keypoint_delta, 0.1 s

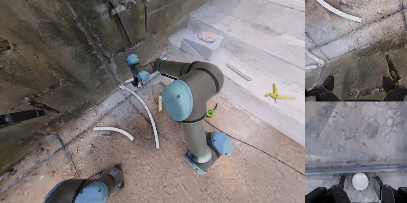R -132 728 491, 0 100 0, -77 0 -63, 52. L -454 312 74, -16 87 47, -95 0 -31, 87. Camera 753, 0 92 39, 100 0 0

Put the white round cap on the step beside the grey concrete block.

R500501499470499475531499526
